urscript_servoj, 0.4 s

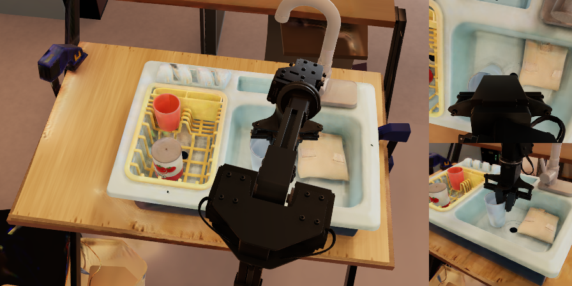R joints -9 3 16 6 70 -22, 302 -38 88, -1 10 -99, 16 -98 -10, 6. Camera -160 5 744, 57 7 -82, 12 -99 0
servoj([-0.1630, 0.0587, 0.2741, 0.1068, 1.2193, -0.3763])
rq_move(226)

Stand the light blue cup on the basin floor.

servoj([-0.1656, 0.0601, 0.2741, 0.1069, 1.2187, -0.3778])
rq_move(157)
